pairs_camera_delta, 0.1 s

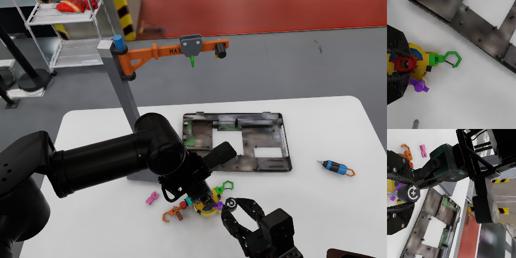R 96 191 673, -40 -36 85, 88 -40 25, 30. L 40 202 800, 27 44 86, 50 70 -52, 23. Camera 845, -5 -56 -82

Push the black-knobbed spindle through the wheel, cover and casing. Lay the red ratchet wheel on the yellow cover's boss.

R: rotation rx=+0.0 ry=+0.1 rz=+0.0 grip=-30 | L: position x=-1 y=+0 z=+1 rotation rx=+0.0 ry=-0.1 rz=+0.0 grip=+13
